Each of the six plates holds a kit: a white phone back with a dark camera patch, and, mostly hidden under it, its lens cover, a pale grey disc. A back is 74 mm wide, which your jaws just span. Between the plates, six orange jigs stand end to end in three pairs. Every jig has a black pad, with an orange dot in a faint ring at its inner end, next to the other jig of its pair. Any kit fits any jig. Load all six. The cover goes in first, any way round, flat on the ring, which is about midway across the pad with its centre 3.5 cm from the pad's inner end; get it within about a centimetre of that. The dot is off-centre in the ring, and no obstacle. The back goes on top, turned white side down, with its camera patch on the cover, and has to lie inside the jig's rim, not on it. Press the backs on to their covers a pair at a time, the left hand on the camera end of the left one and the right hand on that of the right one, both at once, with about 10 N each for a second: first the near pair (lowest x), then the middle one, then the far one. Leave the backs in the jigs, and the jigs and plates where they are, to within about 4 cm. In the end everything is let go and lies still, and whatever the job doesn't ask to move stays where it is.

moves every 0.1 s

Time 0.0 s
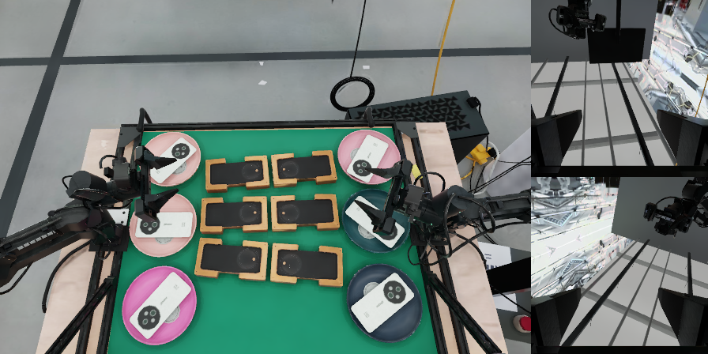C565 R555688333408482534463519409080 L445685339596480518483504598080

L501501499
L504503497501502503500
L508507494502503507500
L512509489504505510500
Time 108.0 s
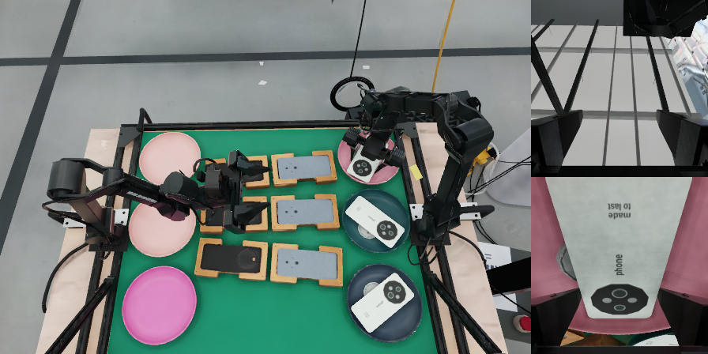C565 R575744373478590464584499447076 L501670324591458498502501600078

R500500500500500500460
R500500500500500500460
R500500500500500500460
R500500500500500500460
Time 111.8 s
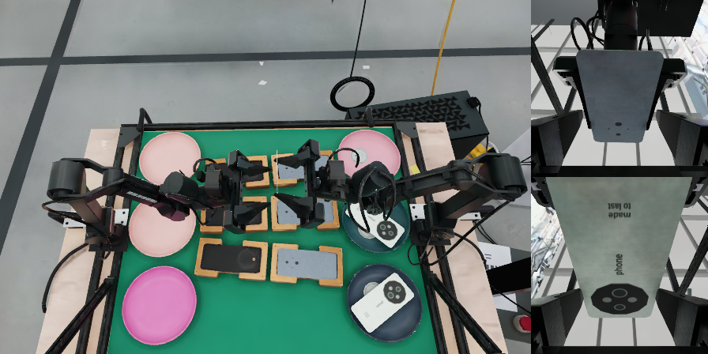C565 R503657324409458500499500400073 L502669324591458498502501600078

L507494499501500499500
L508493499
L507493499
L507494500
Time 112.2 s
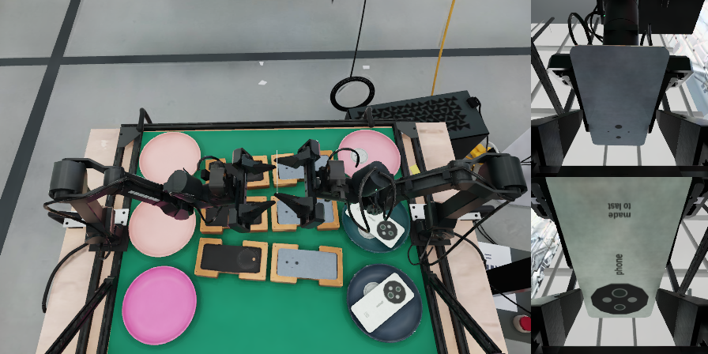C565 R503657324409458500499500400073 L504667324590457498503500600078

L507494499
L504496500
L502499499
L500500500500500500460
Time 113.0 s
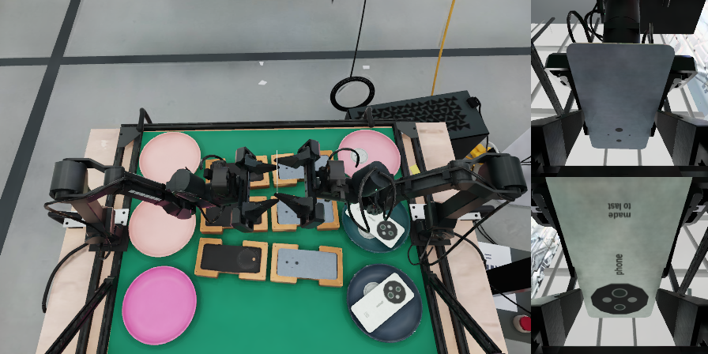C565 R503657324409458500499500400073 L506666324590457497503500600073

hold
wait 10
R500499500500499500514
R500500501500500500508
R500500500500500500507
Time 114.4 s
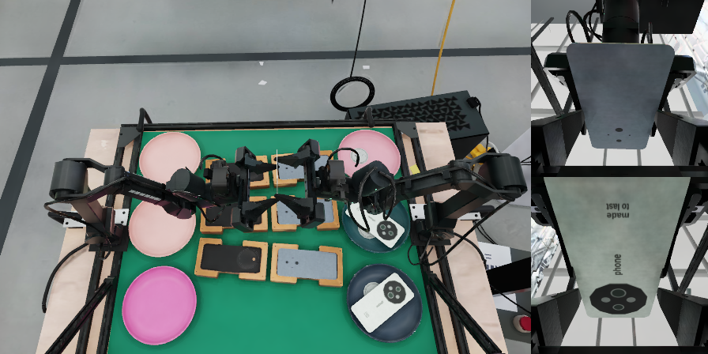C565 R503657324409458500500501400078 L506666324590457498502500600073

hold
hold
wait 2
R506496500 L494497500
R511493500 L489494500
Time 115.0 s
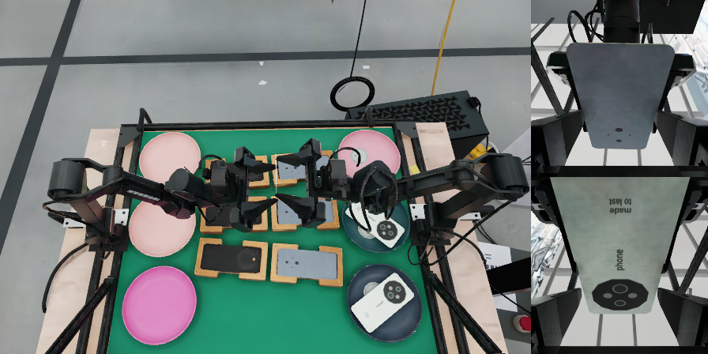C565 R504656324409458500499500400079 L505665324590457498503500600073

R514492500499501491500 L486492500
R514494501498502483500 L485491500
R513495502497502478500 L485492502500500509490
R514492503497502479500 L485492504500499517490
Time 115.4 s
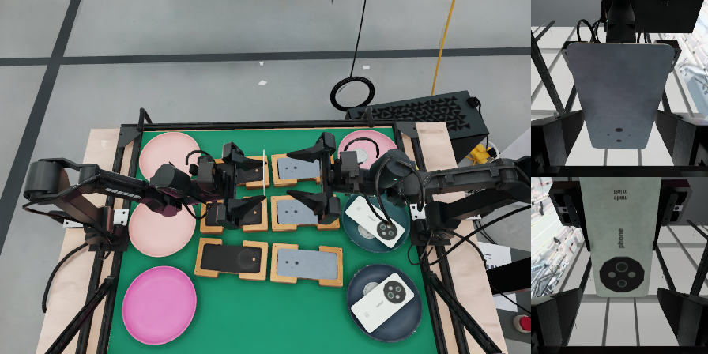C565 R510653325402479503497499400079 L499661324593464498502500600073

R514492504497502479500 L487495505500499522490
R514493506497503479500 L487494505500499521490
R513493507497503479486 L488493506500499521490
R512493508497502479486 L489494507500499521490
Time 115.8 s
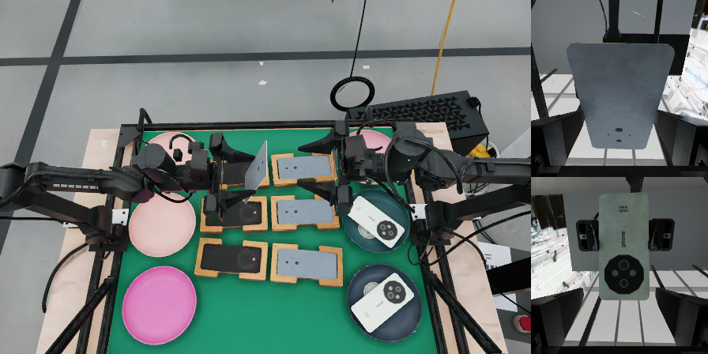C565 R515650327401509507493497400071 L494659327600493499501502600073

R510494508497502480491 L490494507500498521490
R510495507498502479500 L490495506500499521490
R509496505498502479500 L491495504500499521490
R508497505497503479500 L492496505500498521490
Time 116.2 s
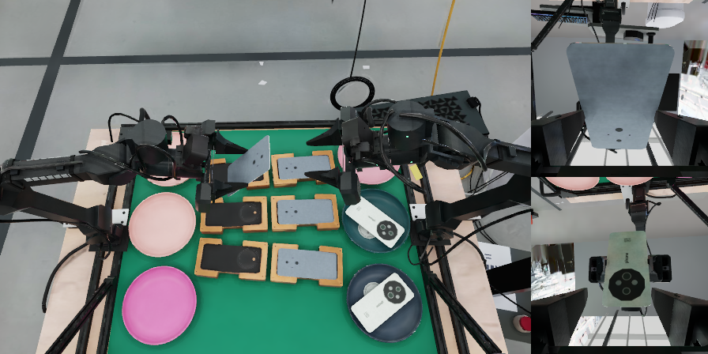C565 R519648329406534508490496401066 L490657329598519501499502600073

R504499503498502488500 L495498502500499513490
R501499502500500496500 L499500501500500504490
hold
hold
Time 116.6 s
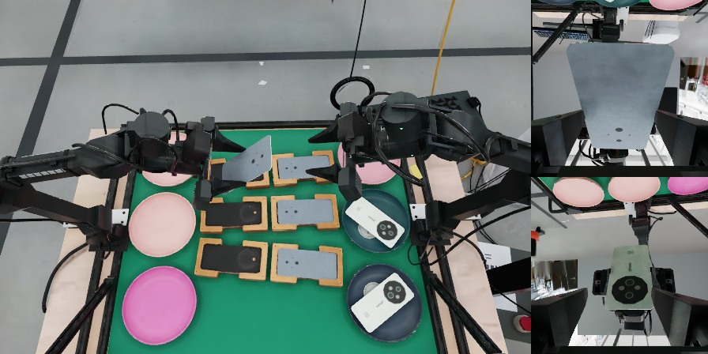C565 R519648330411544509488496401066 L489656329596529501498502600073

hold
hold
R499505504500501499500
R497519517501504496500
R496539536501508491500
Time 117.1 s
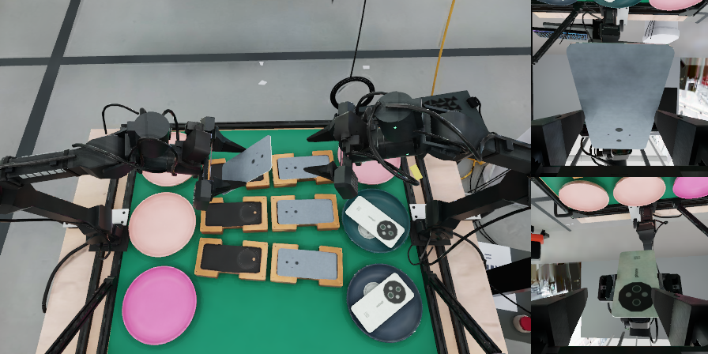C565 R519650333412546511486497401066 L489656329596530501498502600073

R500558553501511487500
R508575565501513484500
R521586573499515482500
R536594574497516481500
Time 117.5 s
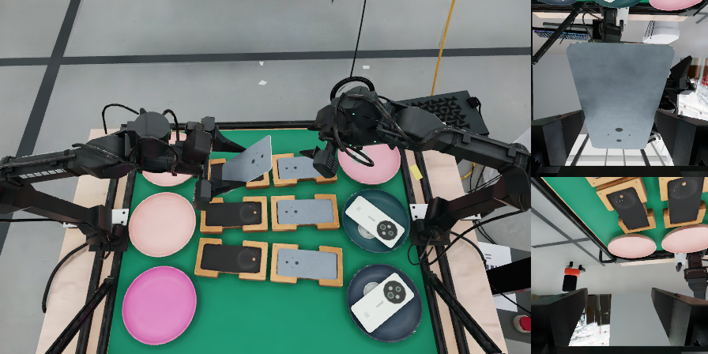C565 R524683362430565528466503406066 L489656329596530501498502600073

R552598570494516481500
R565598557492516482500
R574592542490515484500
R575583525489514486500
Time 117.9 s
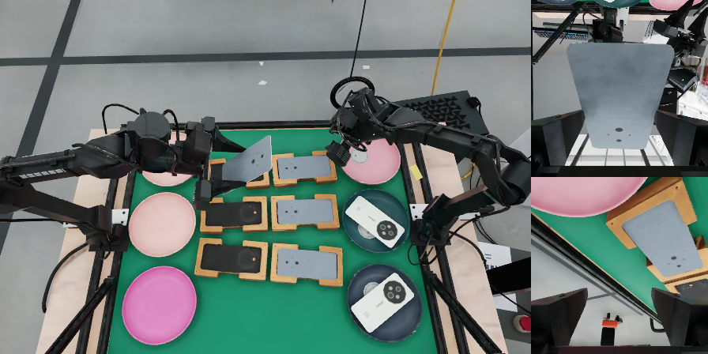C565 R546716382452581533449504414066 L489656329596530501498502600073

R569570511489512489500
R559557501490510492500
R544541496492508495500
R526524495495505497500
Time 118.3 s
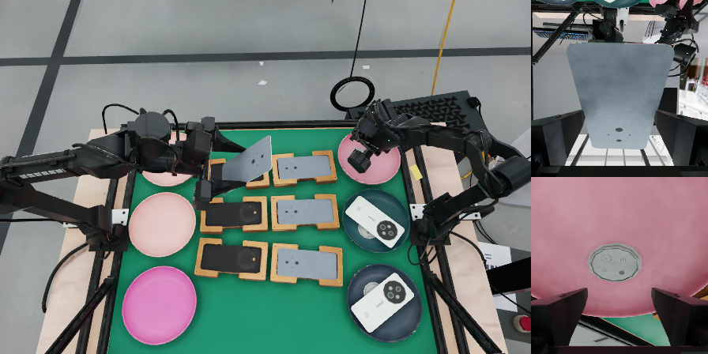C565 R572741384467591527436500423066 L489656329596530501498502600073

R510509497
R502502499
hold
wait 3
L499507506501499503490
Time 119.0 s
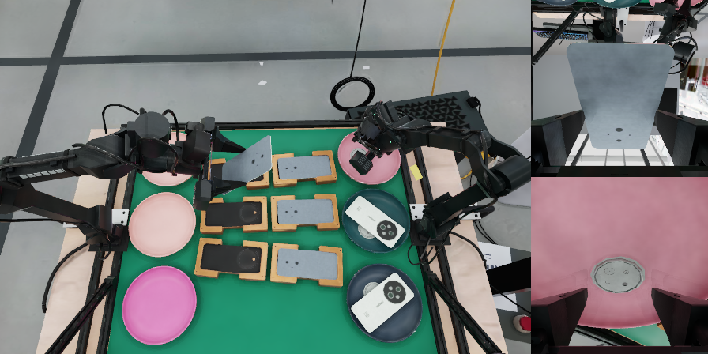C565 R573742384468591526435499424066 L489657329595530502498502600073

L496526520504497509490
L489549540508495516490
L478571554509494523490
L464585561508494529490
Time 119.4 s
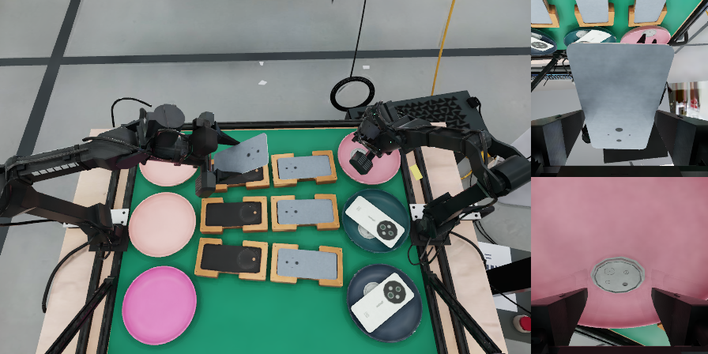C565 R573742384468591526435499424066 L482678346585552511492491599073

L449591560504495532490
L435589552500496532490
L428581538495497529490
L429568523491499524490
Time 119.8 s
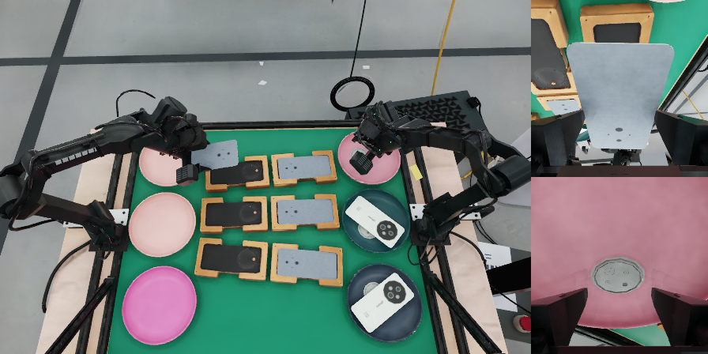C565 R573742384468591526435499424066 L455711364556582512491491599073

L437553511490500518490
L451538502491501513490
L471522498494501507490
L489508499497500503490
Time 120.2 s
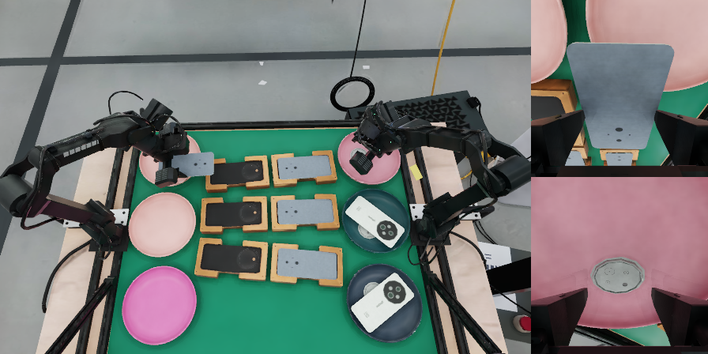C565 R573742384468591526435499424066 L438724365542591502493501600073

hold
hold
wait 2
R500501501
R500503500
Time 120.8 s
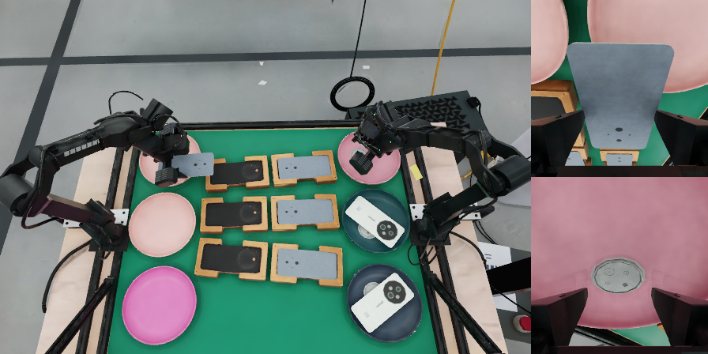C565 R573742384468591526435499424066 L438724365542591502493501600073

R500505500
R500504500
R500504500
R500503500
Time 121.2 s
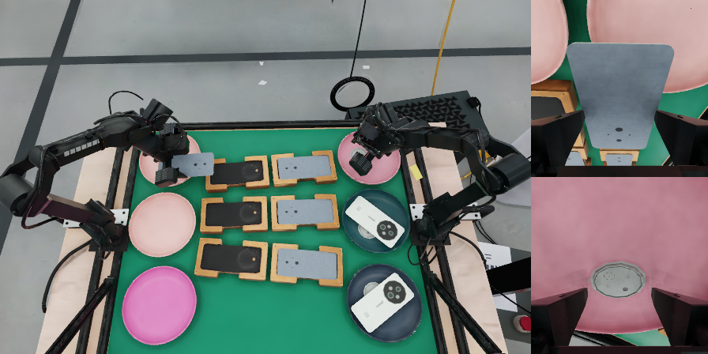C565 R573744384468591526435499424066 L438724365542591502493501600073

R500504500
R500503501
R499503500
R500502500
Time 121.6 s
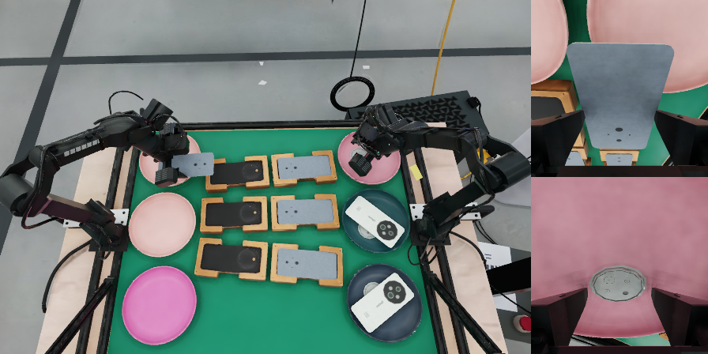C565 R573745384468591526435499424066 L438724365542591502493501600073

R500503500
R500503500
hold
R500500500
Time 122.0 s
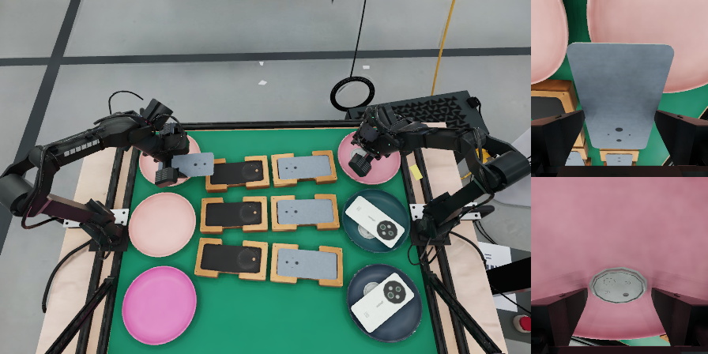C565 R573746384468591527435500424066 L438724365542591502493501600073

R500500500
hold
hold
R500500500500500500460
R500500500500500500460
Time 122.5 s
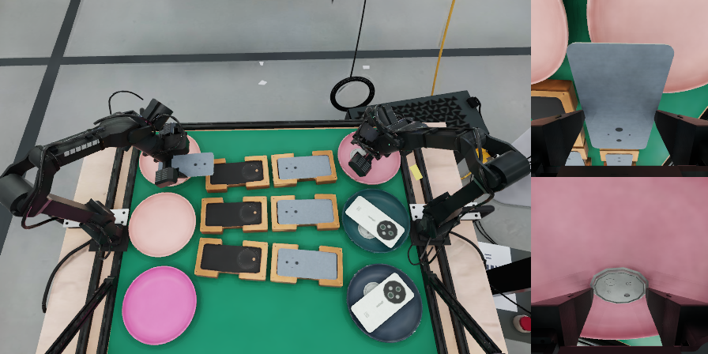C565 R573746384468591527435499424053 L438724365542591502493501600073

R500500500500500500460
R500500500500500500460
R500500500500500500460
R500500500500500500460
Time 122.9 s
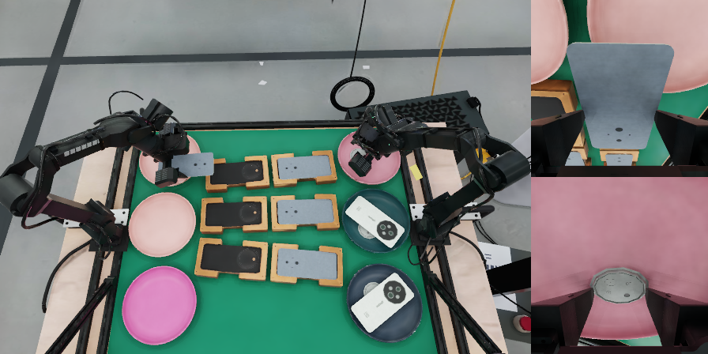C565 R573746384468591527435499424053 L438724365542591502493501600073

R500489500
R500478500
R499471501
R499470502
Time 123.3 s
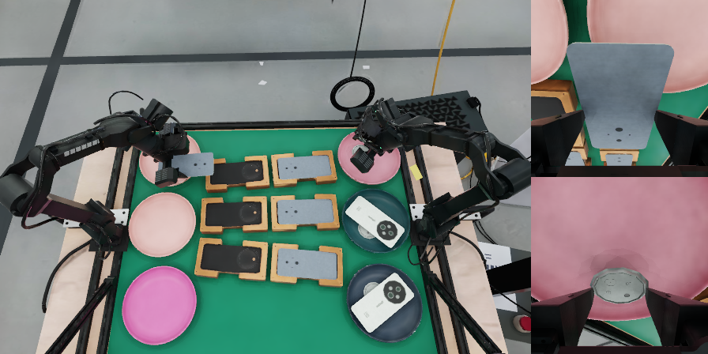C565 R573739384468591526435499424053 L438724365542591502493501600073

R500482501
R500494501
hold
hold
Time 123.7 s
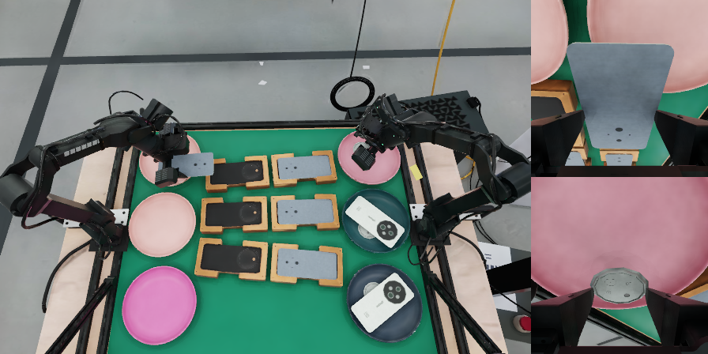C565 R573735384468591526435499424053 L438724365542591502493501600073

hold
R497498502
R490496505501498500490
R478493509501496500490
R467490512500494500490
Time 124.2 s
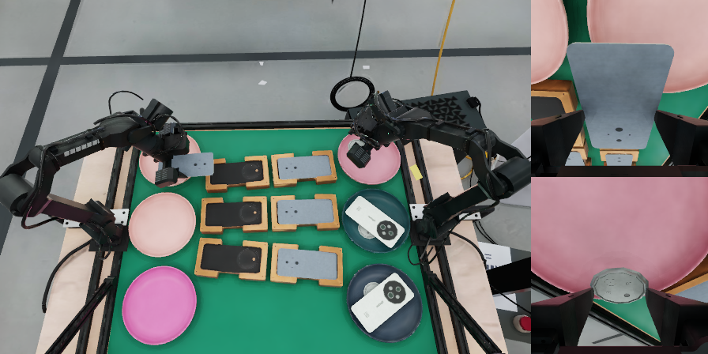C565 R567733386467591525439500421053 L438724365542591502493501600073

R456489514500493501490
R447489513500491500490
R438491511501490500490
R430493506501489500490
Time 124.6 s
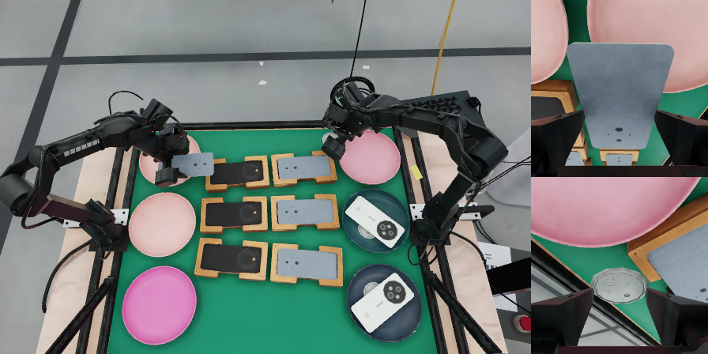C565 R545730390464591521449500414053 L438724365542591502493501600073

R425496500500489501490
R423499492500489501490
R423503484500489500490
R426505479501489500490
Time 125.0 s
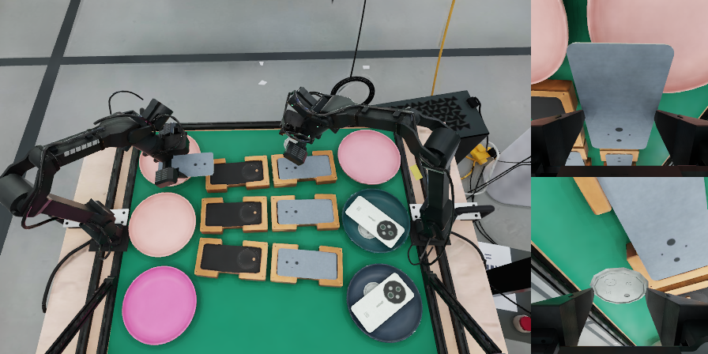C565 R515731385461591515463500407053 L438724365542591502493501600073

R430507473501489501490
R438509470500490501490
R447510470500492500490
R459509474500494500490
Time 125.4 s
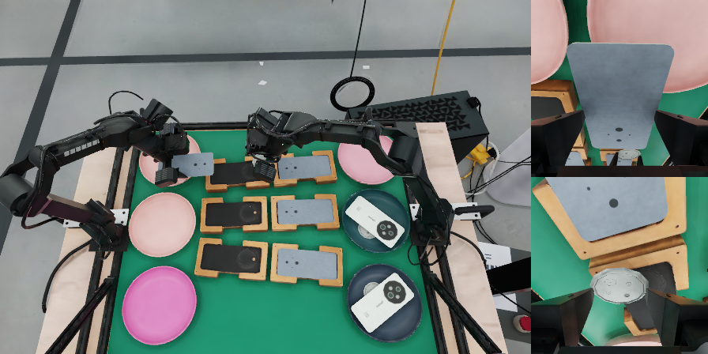C565 R493735374460591510475499403053 L438724365542591502493501600073

R470507478500495501490
R483504488
R493501495
R498499500
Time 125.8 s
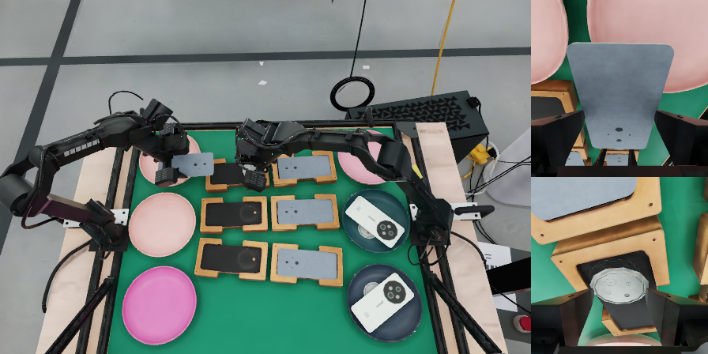C565 R486738368459591509479500402053 L438724365542591502493501600073

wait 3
R500501500
R500503500
R500504500
R500504500
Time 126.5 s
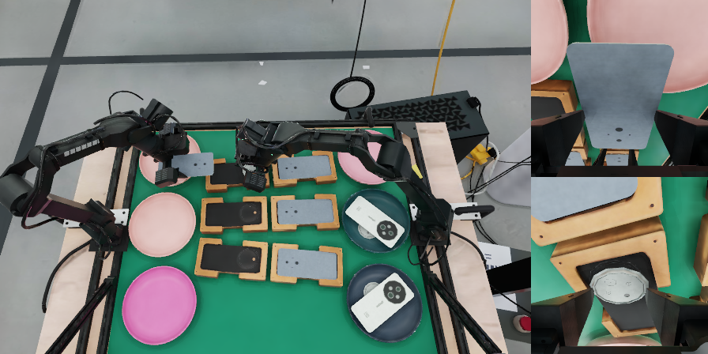C565 R485739368459591509479500402053 L438724365542591502493501600073

R500503500
R500504500
R500505500
R500503500
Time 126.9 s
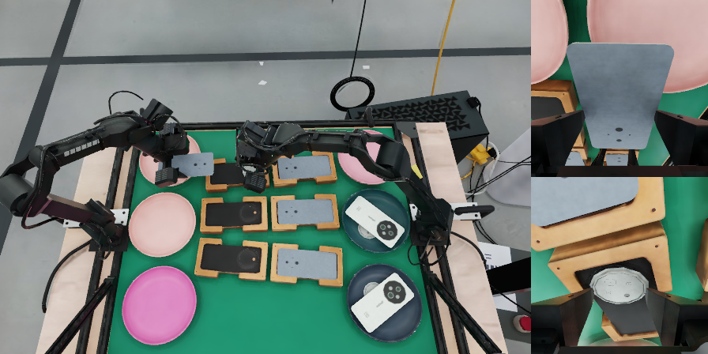C565 R486740368459591509479500402053 L438724365542591502493501600073

R500502500
R500503500
R500504500
R500504500
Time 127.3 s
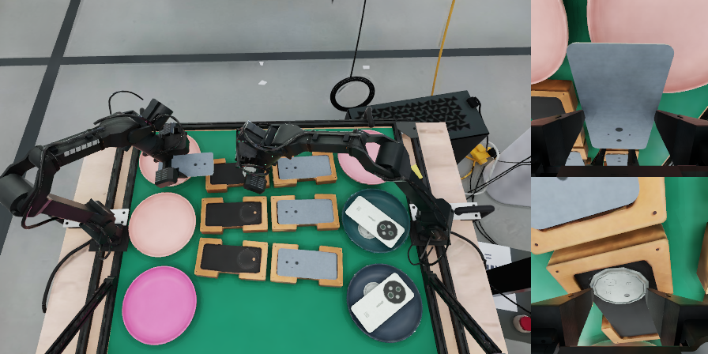C565 R486741368459591509479500402053 L438724365542591502493501600073

R500500500
hold
hold
hold
R500501500500500500514
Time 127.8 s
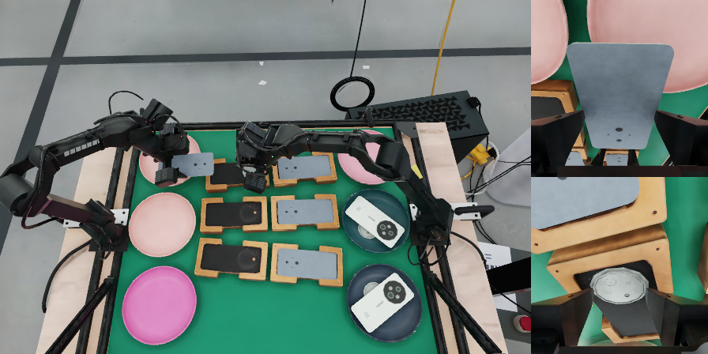C565 R485741368459591509479500402053 L438724365542591502493501600073

R500501500500500500508
R500500500500500500506
hold
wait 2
R500491500
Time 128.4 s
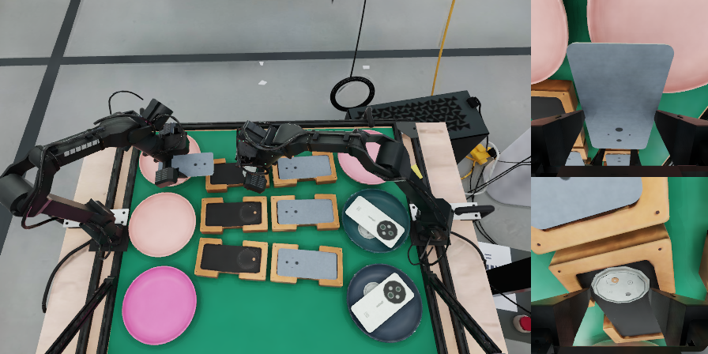C565 R486741369459591509478500402060 L438724365542591502493501600073

R500483500
R514470493504492499520
R528462486508485499520
R536465481509481498512
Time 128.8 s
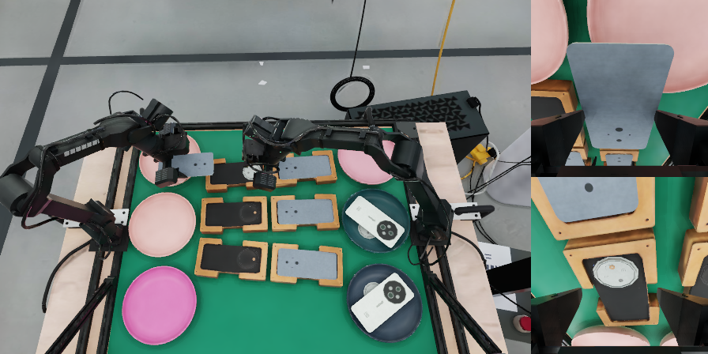C565 R491731366459591509488504401078 L438724365542591502493501600073

R537471482509481498500
R522484489506488499500
R507494496502496500500
hold
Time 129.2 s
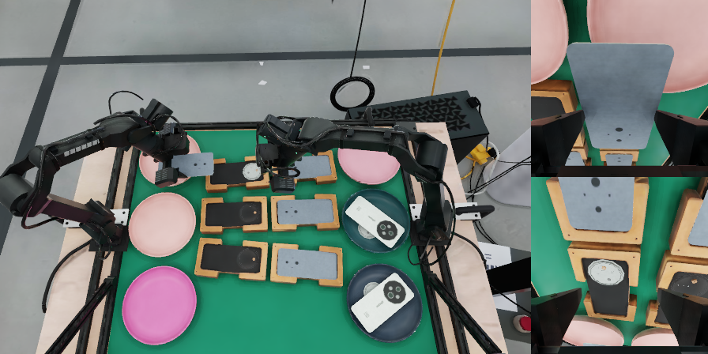C565 R500724361459591509506512401079 L438724365542591502493501600073

hold
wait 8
R501500500500499500500
R502501498501497499500
R505503497502495498500
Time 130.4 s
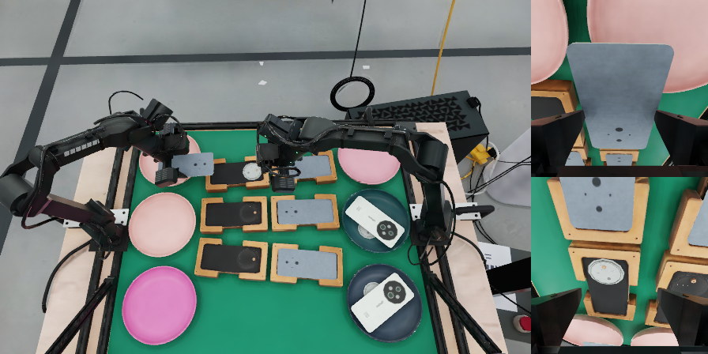C565 R501724361459591509507513401079 L438724365542591502493501600073

R509505495502493496500
R512506493502490495500
R514506492503488495500
R516507491503486494500
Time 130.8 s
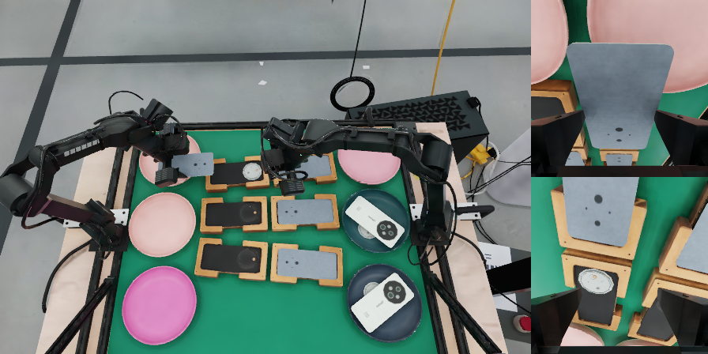C565 R505726359463593506522515404079 L438724365542591502493501600073

R519508489503484493500
R522508488503482493500
R525509487503480492500
R526509485503478492500
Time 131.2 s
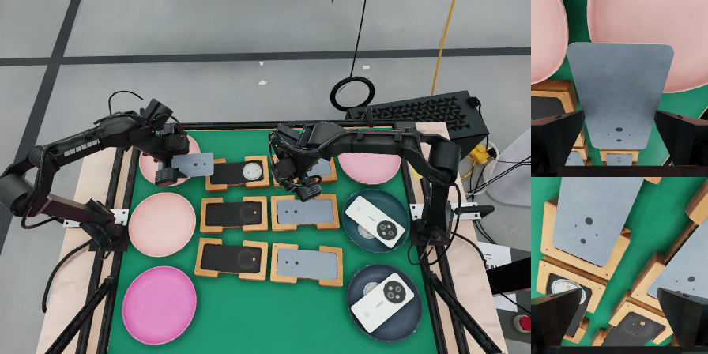C565 R514728354472596502547516413079 L438724365542591502493501600073

R527510484502477492500
R529510484502475492500
R531510483501474491500
R532509483501474492500
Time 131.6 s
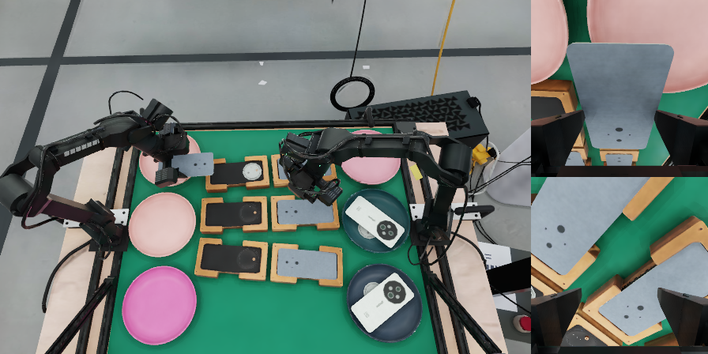C565 R526732348482598496575511435079 L438724365542591502493501600073

R533508483500473492500
R534509482499472492500
R535508482498472493500
R536508482497472494500
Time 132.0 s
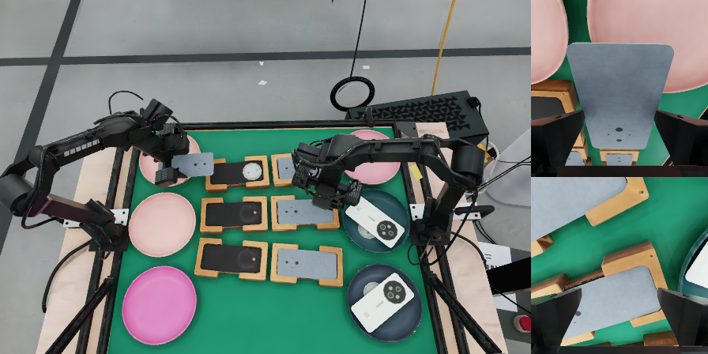C565 R540734341495599490595502468079 L438724365542591502493501600073

R535507482496472494500
R535506482495472494500
R535506483495472495500
R535506483494473495500
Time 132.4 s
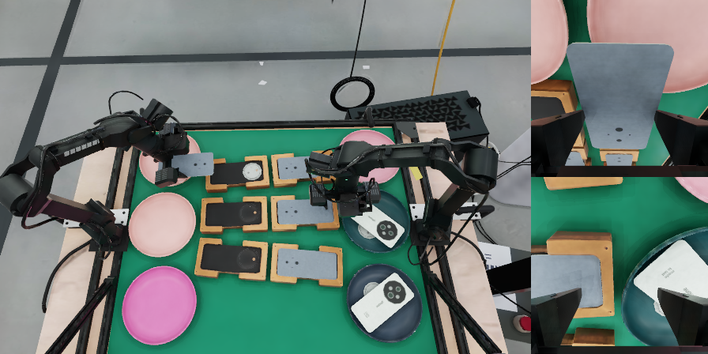C565 R554737334507598483600494506079 L438724365542591502493501600073

R535505484494474496500
R533503484493476496500
R532503485493477497500
R530503486492478497500
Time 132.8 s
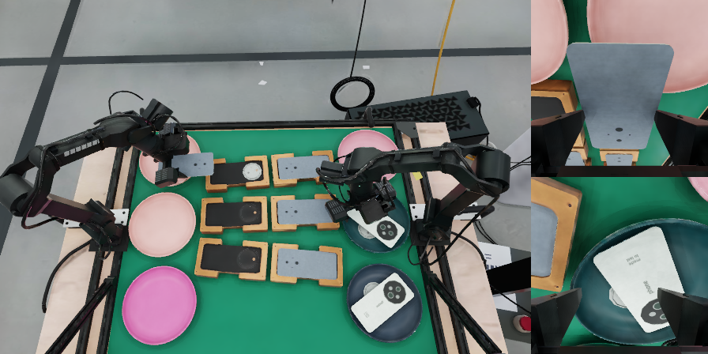C565 R565738329516596479593492535079 L438724365542591502493501600073

R528503487492479498500
R526502488493481498500
R523501489493483499500
R521501490493485499500
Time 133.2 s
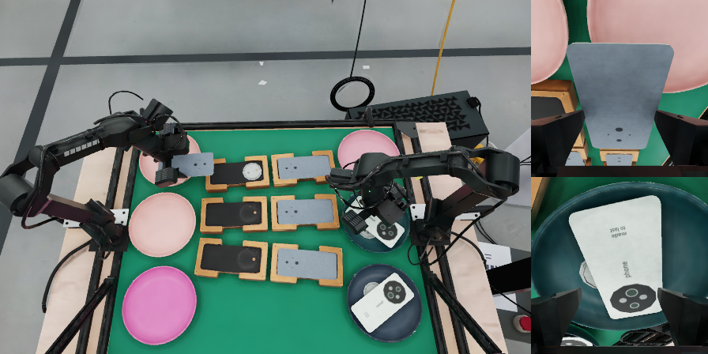C565 R577738324526593474579495562079 L438724365542591502493501600073

R519501491494487499500
R516501493495489499500
R512501495496491499500
R509500496497494499500
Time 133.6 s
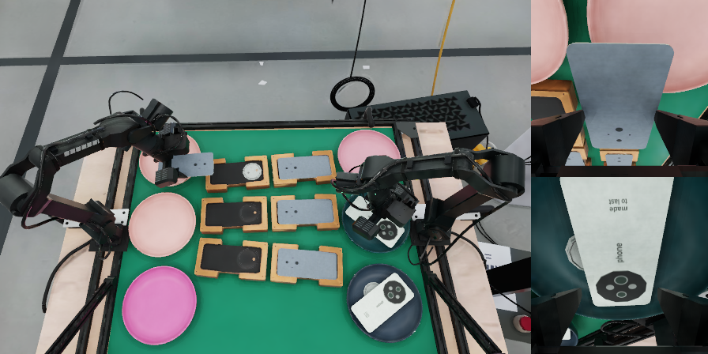C565 R582738322530591472570499572079 L438724365542591502493501600073

R505500497498496500500
R502500499
hold
hold
